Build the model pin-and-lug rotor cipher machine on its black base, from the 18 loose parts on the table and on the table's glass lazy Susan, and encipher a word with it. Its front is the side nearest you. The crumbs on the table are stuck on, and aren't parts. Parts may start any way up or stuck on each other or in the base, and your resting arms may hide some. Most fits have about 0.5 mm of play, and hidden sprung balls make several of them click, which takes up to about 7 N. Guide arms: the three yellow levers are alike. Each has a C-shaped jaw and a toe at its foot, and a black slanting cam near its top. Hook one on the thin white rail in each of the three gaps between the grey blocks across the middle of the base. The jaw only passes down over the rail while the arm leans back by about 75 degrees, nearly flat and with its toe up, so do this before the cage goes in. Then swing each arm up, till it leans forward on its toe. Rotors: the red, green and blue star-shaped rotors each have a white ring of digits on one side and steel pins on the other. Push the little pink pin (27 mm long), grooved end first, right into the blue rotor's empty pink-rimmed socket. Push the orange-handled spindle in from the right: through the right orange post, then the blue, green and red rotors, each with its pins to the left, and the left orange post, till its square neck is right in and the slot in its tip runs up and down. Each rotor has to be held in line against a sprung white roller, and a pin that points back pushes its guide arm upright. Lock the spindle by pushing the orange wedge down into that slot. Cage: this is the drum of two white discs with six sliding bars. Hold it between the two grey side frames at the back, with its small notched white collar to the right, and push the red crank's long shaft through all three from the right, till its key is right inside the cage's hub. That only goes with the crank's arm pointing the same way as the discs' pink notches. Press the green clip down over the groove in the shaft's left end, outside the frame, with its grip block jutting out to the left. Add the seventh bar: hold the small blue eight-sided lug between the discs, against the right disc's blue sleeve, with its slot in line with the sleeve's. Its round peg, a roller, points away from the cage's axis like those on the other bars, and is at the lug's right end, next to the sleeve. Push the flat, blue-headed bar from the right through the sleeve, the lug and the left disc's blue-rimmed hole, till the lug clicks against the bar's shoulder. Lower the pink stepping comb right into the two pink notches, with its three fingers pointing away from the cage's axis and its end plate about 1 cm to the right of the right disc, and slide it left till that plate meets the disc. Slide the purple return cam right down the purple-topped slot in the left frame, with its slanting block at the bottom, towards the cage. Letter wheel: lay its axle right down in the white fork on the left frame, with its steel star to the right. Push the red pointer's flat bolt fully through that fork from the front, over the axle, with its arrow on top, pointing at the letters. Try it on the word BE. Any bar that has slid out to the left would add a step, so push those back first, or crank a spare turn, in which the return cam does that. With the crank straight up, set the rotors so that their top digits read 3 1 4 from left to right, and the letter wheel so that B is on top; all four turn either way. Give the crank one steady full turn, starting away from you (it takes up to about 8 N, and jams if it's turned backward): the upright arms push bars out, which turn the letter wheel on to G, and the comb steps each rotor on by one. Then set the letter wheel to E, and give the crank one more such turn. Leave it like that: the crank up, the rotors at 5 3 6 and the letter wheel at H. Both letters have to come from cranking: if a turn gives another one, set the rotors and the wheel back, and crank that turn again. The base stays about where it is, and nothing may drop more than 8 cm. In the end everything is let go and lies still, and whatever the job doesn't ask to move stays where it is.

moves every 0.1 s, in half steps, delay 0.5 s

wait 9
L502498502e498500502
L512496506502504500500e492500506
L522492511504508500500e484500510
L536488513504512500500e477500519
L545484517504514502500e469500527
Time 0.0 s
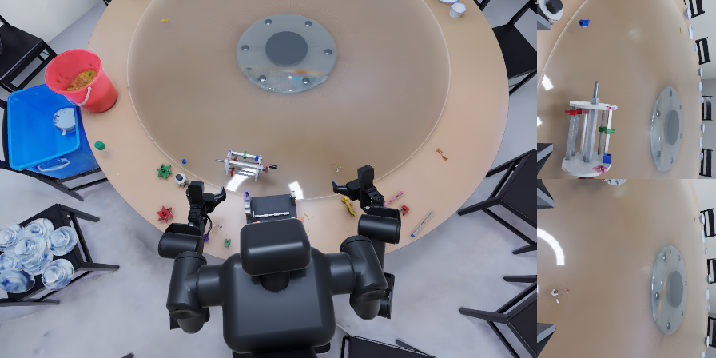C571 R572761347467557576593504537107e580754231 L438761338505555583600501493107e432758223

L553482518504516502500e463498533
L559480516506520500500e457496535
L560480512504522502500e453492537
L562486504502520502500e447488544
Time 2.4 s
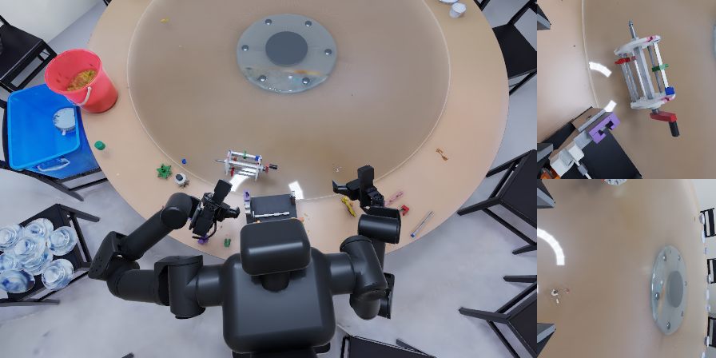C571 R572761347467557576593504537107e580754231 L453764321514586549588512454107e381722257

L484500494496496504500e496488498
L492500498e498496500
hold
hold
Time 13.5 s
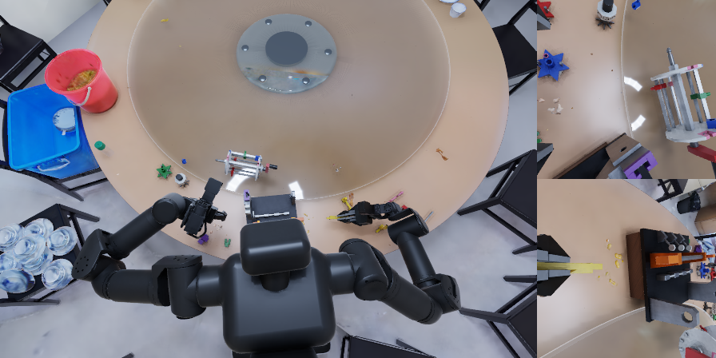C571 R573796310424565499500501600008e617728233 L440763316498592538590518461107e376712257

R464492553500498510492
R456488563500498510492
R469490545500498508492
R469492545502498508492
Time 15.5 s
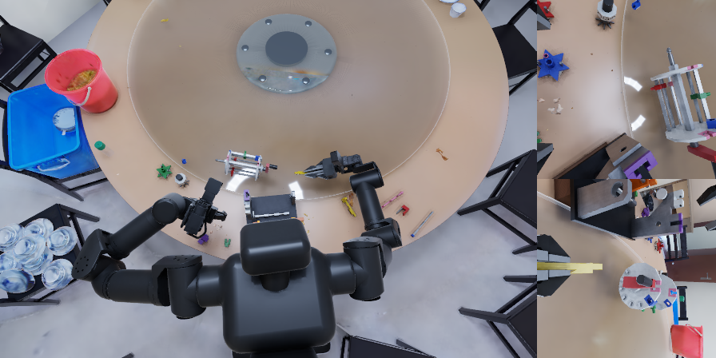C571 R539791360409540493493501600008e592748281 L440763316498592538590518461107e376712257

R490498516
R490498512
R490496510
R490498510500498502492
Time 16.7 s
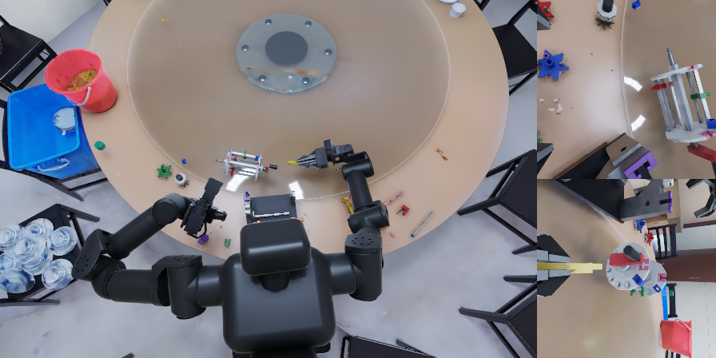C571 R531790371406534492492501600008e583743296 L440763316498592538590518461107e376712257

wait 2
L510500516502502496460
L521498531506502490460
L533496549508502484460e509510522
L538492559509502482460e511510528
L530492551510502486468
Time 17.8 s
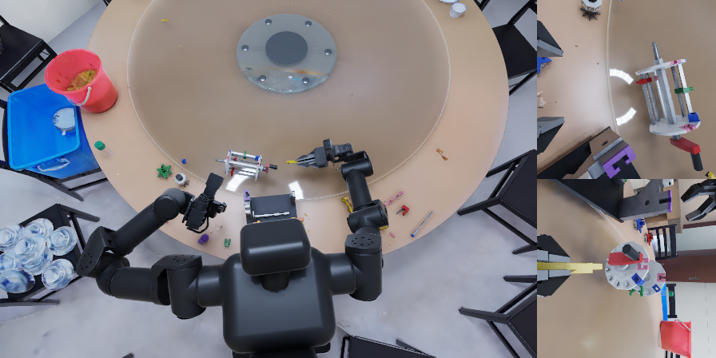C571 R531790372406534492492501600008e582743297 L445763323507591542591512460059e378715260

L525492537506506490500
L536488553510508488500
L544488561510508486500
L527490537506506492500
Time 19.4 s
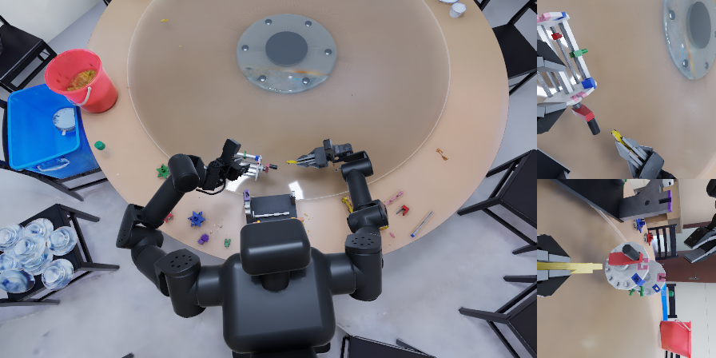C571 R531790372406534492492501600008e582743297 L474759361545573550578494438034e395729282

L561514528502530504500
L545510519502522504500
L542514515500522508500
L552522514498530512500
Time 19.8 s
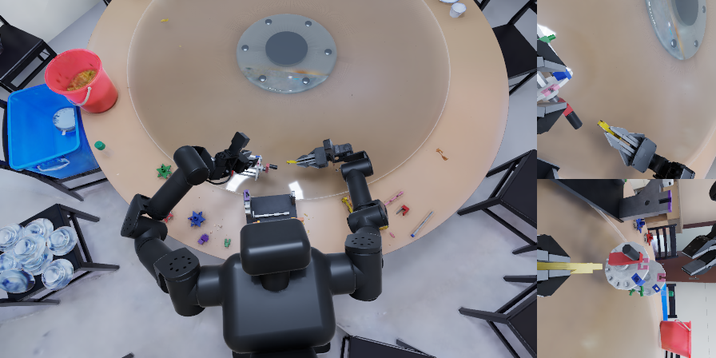C571 R531790372406534492492501600008e582743297 L483759367554571545569494428034e399726289

L558526510498534516500
L548528507499532518500
L542530501497530520500
L538530499495530524500
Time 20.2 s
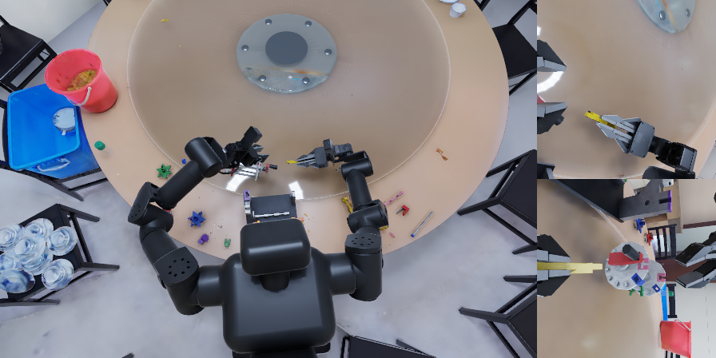C571 R531790372406534492492501600008e582743297 L494762372560572536555497416034e406722298

L534530495495528526500
L528526495497522524500
L516518498498514516500
L512514498498510512500
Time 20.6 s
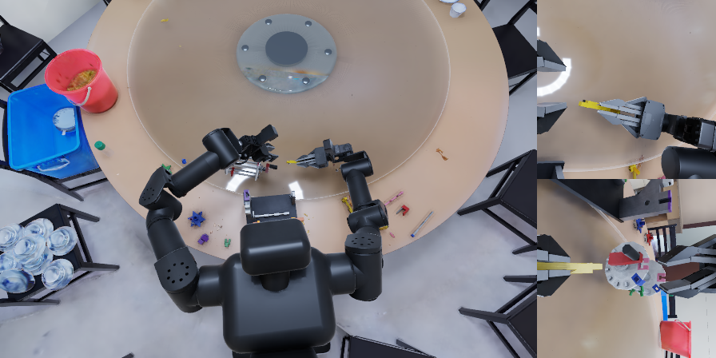C571 R531790372406534492492501600008e582743297 L504767374558579520534499406034e415716308

L508516498498508512500
L512516496498506510500
L508514498498504508500
L506510498500504506500
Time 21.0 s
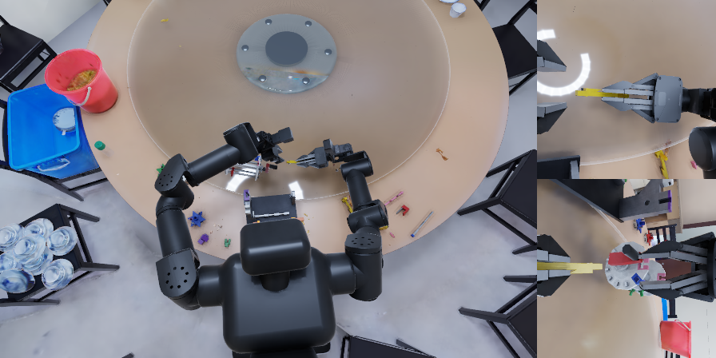C571 R531790372406534492492500600008e582743297 L511773372547588507516500401034e427709315

L506508500500504506500
L506510498498504506500
L508510498500504506500
L504506500
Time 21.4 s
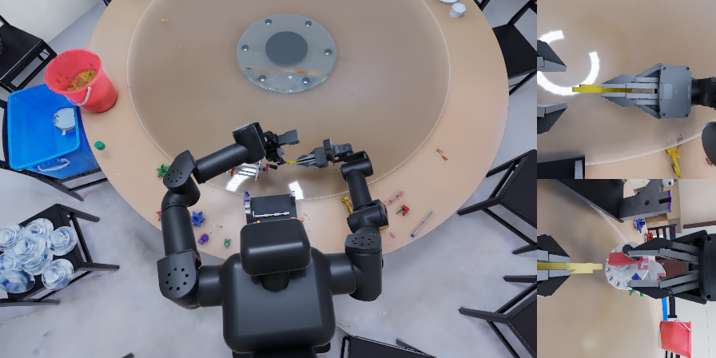C571 R531790372406534492492501600008e582743297 L513776372541591504511499401034e432707317

hold
hold
hold
hold
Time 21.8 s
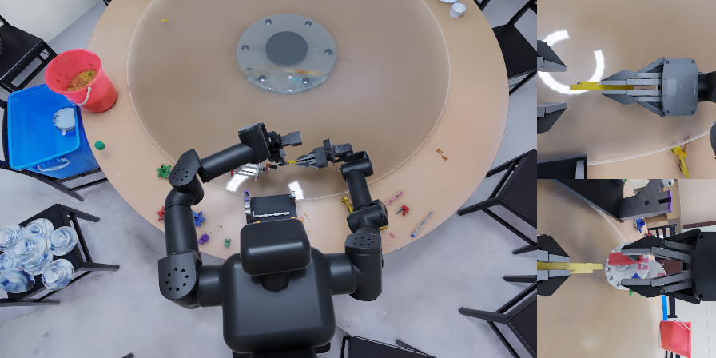C571 R531790372406534492492501600008e582743297 L514779371537593502509499400034e436706318

hold
L504514500
L508524500500502500500
L506528496
L504524498
L504520500
L504516498
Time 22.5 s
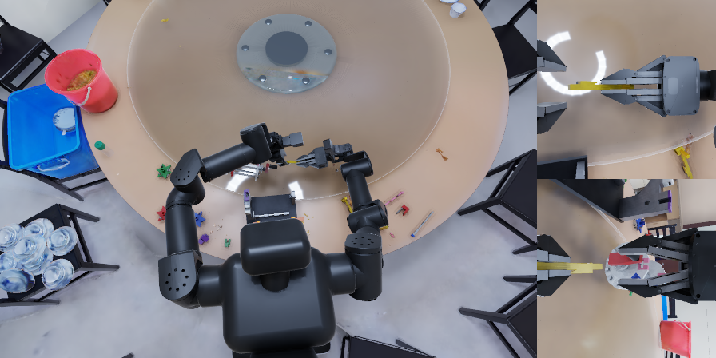C571 R531790372406534492492500600008e582743297 L514779371536593503508499400034e437706318

L504514498
L504514500
L504514500
L504512498
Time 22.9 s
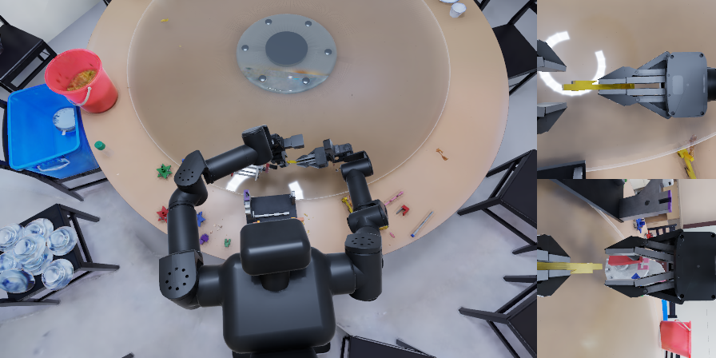C571 R531790372406534492492500600008e582743297 L516784371536593502507499400034e439708317

L502506498
hold
hold
hold
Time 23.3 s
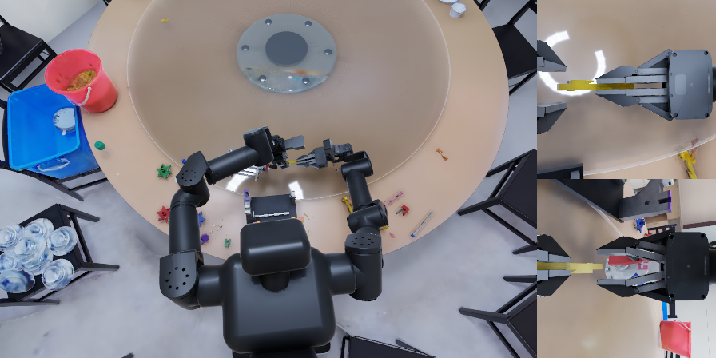C571 R531790372406534492492500600008e582743297 L516786372536593502507499400034e440710317

L500502500500500500465
L500502500500500500465
L500502500500500500478
L500502498498500500493
L500502498498500500493
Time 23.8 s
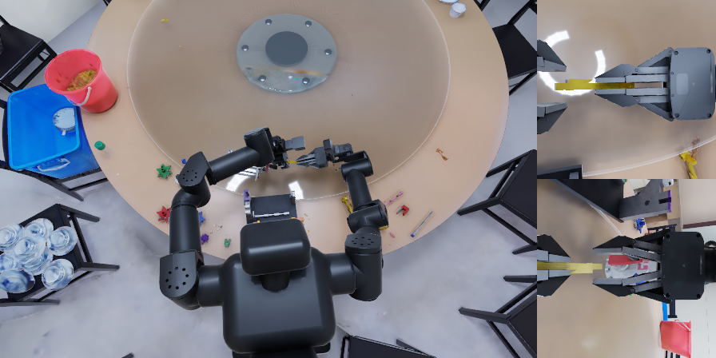C571 R531790372406534492492500600008e582743297 L517787371536593502507499400034e440710317

L500500500500500500493
hold
hold
hold
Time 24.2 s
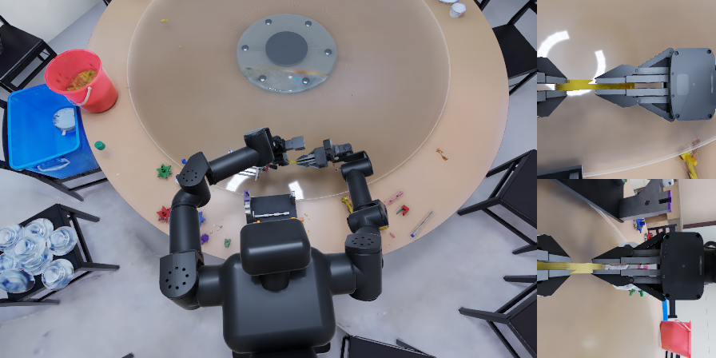C571 R531790372406534492492501600008e582743297 L517787371536593502507499400008e440710317

hold
R500500500500500502520
R500500500500500502520
R502500500500500500516
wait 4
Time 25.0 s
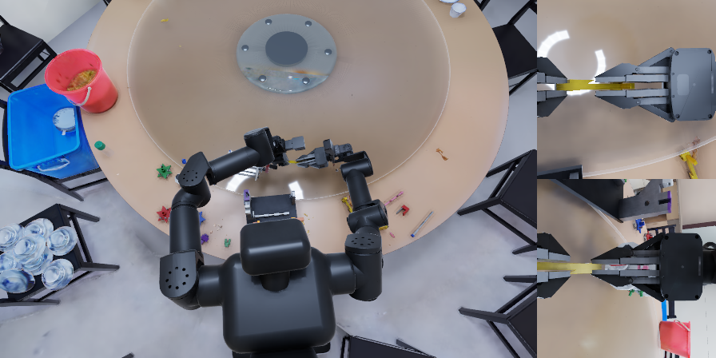C571 R530790372406534492491500600017e582743297 L517787371536593502507499400008e441710317

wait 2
R516494502
R534488503
R554478504
R562470502502502498500
R552476500502502496500
R546476485502500490500
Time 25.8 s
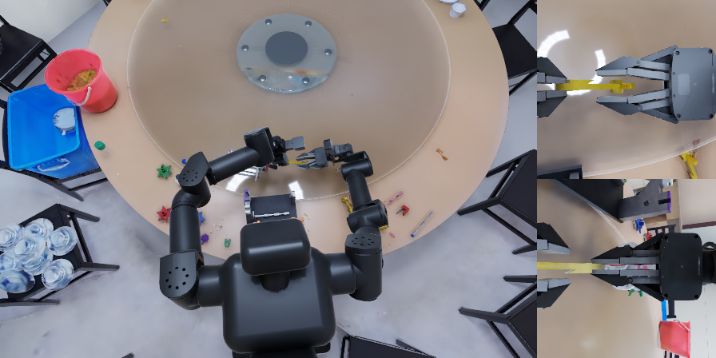C571 R531790372406534492491501600027e582743297 L517787371536593502507499400008e441710317

R547468471502500484500
R553464464501500482500e586474445
R529480477502498488500e557476472
R525486469500496484500
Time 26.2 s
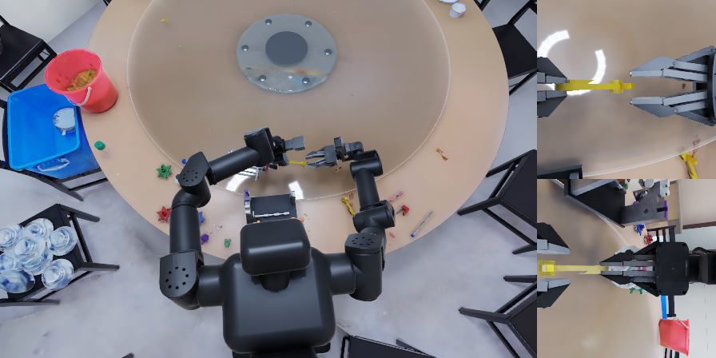C571 R542786372407535492492500600027e588741295 L517787371536593502507499400008e441710317

R531474461499498480500
R545462457503500478500
R525476471502500488500
R523480469502498486500 L496488494500506500492
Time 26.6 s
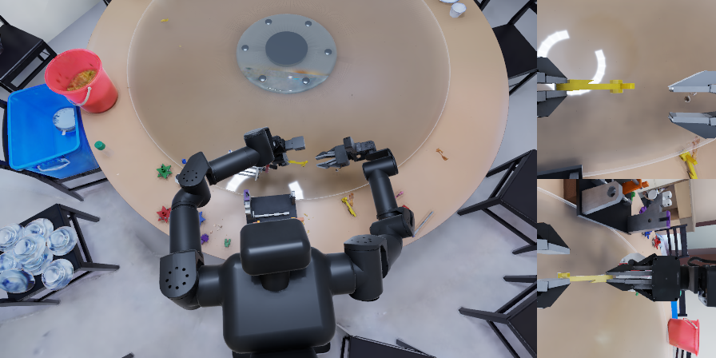C571 R552779367410544494493500600027e601738287 L517787371536593502507499400008e441710317

R533472459501500480500 L494476490498512500492
R543460455503500476500 L490472492500514500492
R523478469502498484500 L492484496502508500492
R527472459501498480500 L484464486500518500492
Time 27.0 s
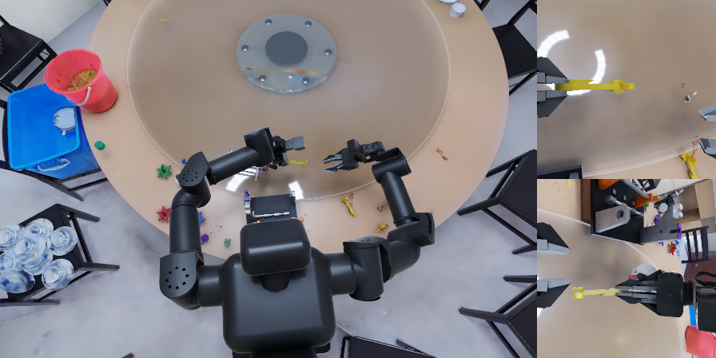C571 R558773361417555493492500600027e612732279 L517787371536593502507499400008e440710317

R544458439501500468500 L479436473498532498492
R533466459501500478500 L473426479500534498492
R505496482500498494500 L471436477500534498492
R498508494 L479460483500524500492
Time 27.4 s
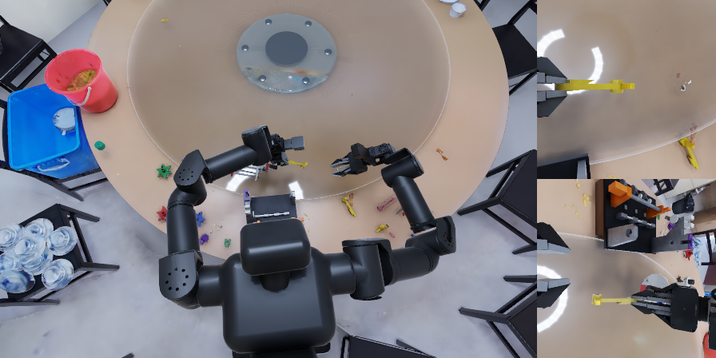C571 R565767353425566494492500600027e622722272 L516783370537593499500498400008e437707318

L477462481500526500492
L475454471498536498492
L469456473498538496492
L469464471498538498492
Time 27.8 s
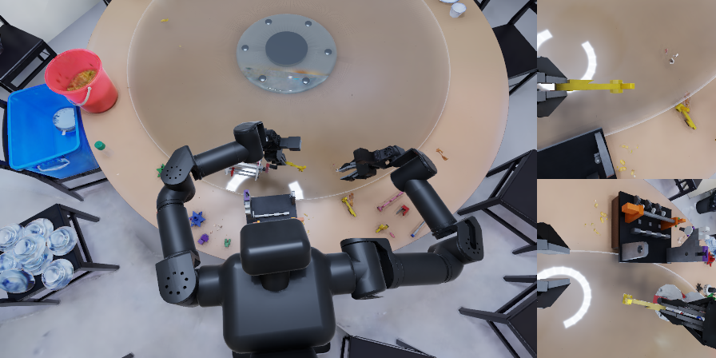C571 R571761346435576495492500600027e629709266 L512771364538592489479496402008e430700318

L469478469498538498492
L471484471498538498492
L469498471498536498492
L469504471498536496492
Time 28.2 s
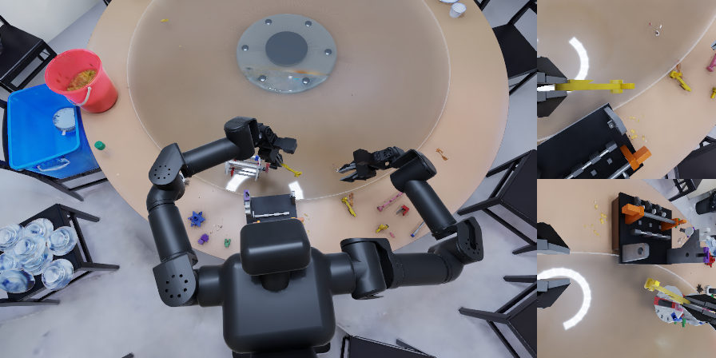C571 R571762345435576494492500600027e629709266 L508761359536591479457496410008e424694317

L469518469496538498492
L469528469496538498492
L471540469496538498492
L471548469496538498492
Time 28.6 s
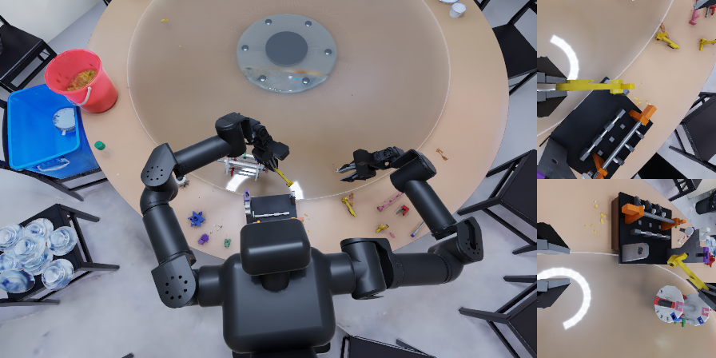C571 R571762345435576495492500600027e629709266 L503756352530590467432496427008e420693316

L473558467496536498492
L473566469496534498492
L481548479498522500492e516512504
L485542482498516500492e516506506
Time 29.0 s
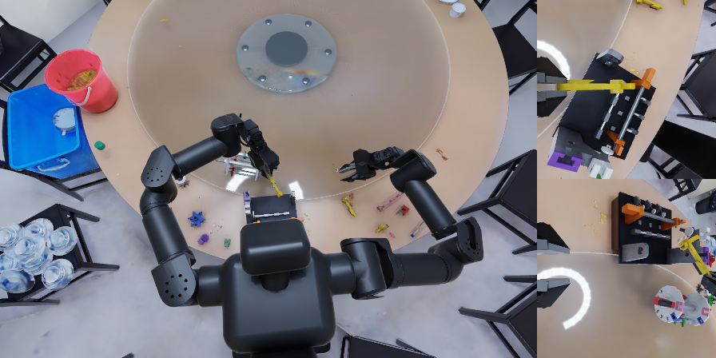C571 R571762345435576495492500600027e629709266 L497759345522588458414497449008e419696315

L484540486498518500492
L486546486498516500492
L490538488498514500492
L492526490498510500492
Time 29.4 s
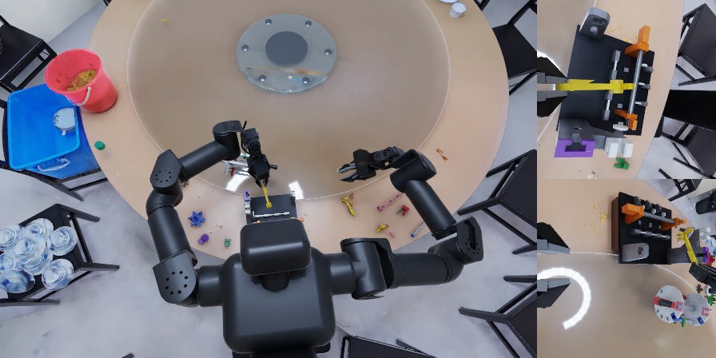C571 R571762345435576495492500600027e629709266 L492769339512587452404499473008e422702315

L494524494
L496522496500504502492e512500504
L496520494e512498504
L494514498
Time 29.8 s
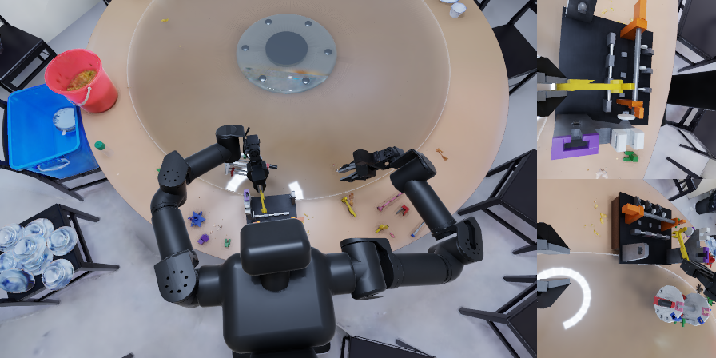C571 R571762345435576495492500600027e629709266 L489777336507586450401500485008e425705315

L494512500500504502492
L498512498
L498514496
L496514496500502500492
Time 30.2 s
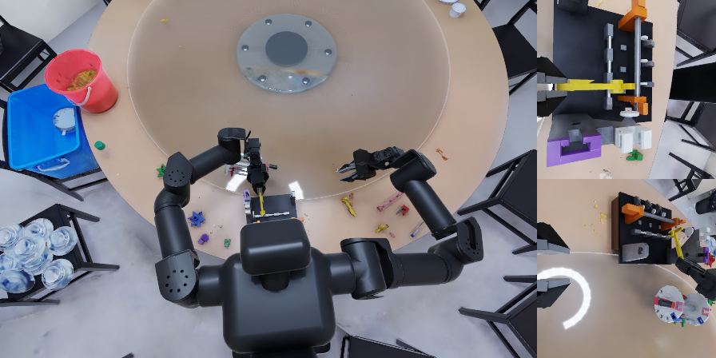C571 R571762345435576495492500600027e629709266 L488781335506586450401500489008e427707316

L498510496
L498506498
L498504498
L498504498
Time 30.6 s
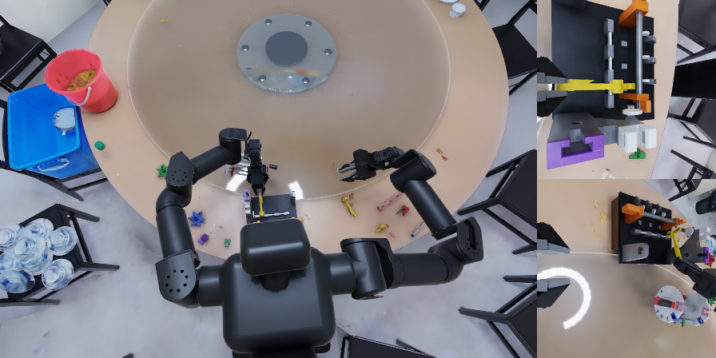C571 R571762345435576495492500600027e629709266 L488783335504586450400499490008e428707316

L498504498
L498504498
hold
hold
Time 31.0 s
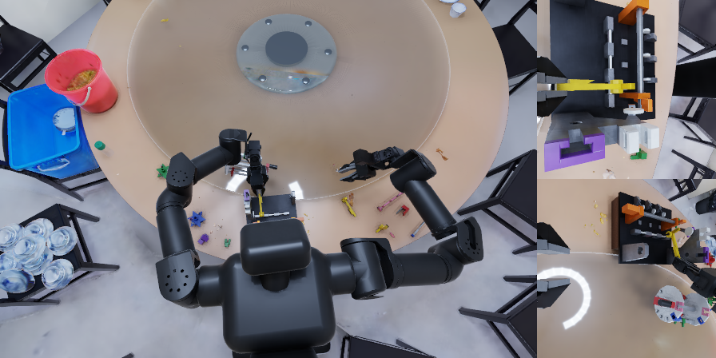C571 R571762345435576495492500600027e629709266 L488784334504586450400500491008e428708316

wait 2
L500506502
L500510502
L500508500
L500508500
L500510502498502502492
L500510502
L500506500
